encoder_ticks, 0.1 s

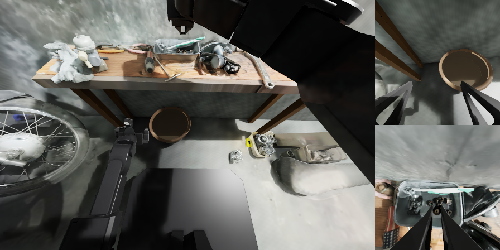R joints -86 2 76 -67 -64 -57 75, 735 37 98, 57 7 -82, 10 -100 -2, 15. L joints -16 -10 3 106 0 1 -32, 477 280 -233, 86 11 -51, 2 -98 -17, 99. Torso joints 260. Base. Camera 218 21 267, 50 -2 -87, 0 -100 3
1073,2065,2908,1280,1325,1394,2902,15,1866,1936,2080,3258,2050,2059,1687,99,260,0,0,2048

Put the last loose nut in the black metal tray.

1074,2020,2915,1342,1295,1410,2860,0,1866,1936,2080,3258,2050,2059,1687,99,260,0,0,2050
